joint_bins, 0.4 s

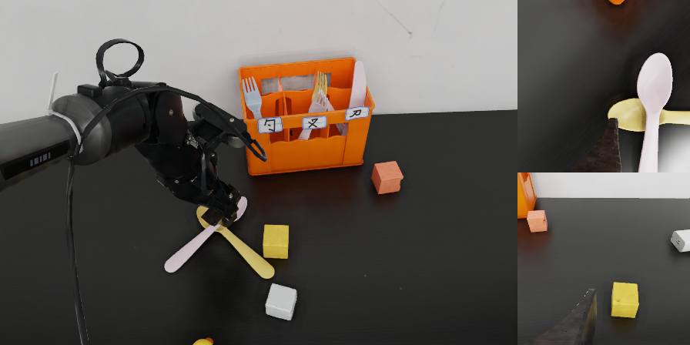R joints -5 -1 2 -3 24 1, 170 -317 126, 92 -11 -38, -10 -99 5, 100. L joints -21 110 -78 -9 46 26, 392 121 64, 19 -19 -96, -71 -71 0, 68. Camera 18 38 558, 66 2 -75, -1 -100 -4

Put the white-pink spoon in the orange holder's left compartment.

128 128 128 128 128 128 255 123 149 109 130 125 119 144
